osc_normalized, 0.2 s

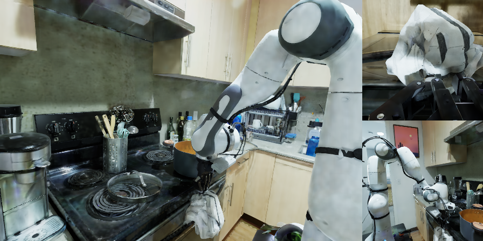R 401 -166 -4, 0 0 -100, 4 100 0, 20. Camera 77 464 432, 58 -79 -17, -80 -60 6

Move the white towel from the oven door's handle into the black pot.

[0.002, 0.001, 0.340, 0.000, 0.000, 0.000, 1.00]
